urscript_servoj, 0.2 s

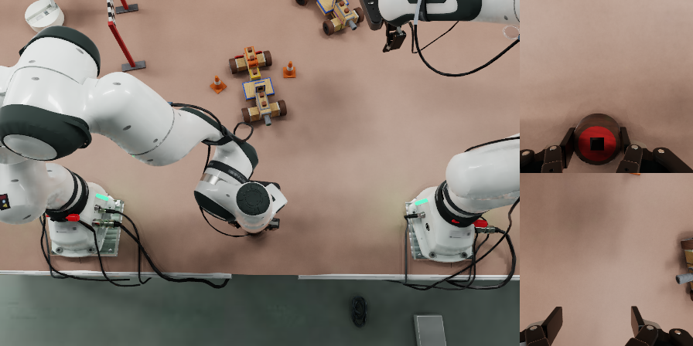R joints 4 -2 17 -134 -1 133 -82, 466 -348 186, 0 0 -100, 97 24 0, 77. L joints -75 25 -21 -133 25 154 -111, -65 21 14, 0 0 -100, -9 -100 0, 52. Camera -264 -1 1123, 31 1 -95, 1 -100 0
servoj([0.0767, -0.0308, 0.2964, -2.3419, -0.0108, 2.3145, -1.4269]) # right
rq_move(34) # right
servoj([-1.3014, 0.4375, -0.3628, -2.3175, 0.4370, 2.6822, -1.9325]) # left
rq_move(108) # left

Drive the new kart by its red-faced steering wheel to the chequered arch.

rq_move(33) # right
servoj([-1.2570, 0.3601, -0.4122, -2.3421, 0.3761, 2.6353, -1.8820]) # left
rq_move(223) # left
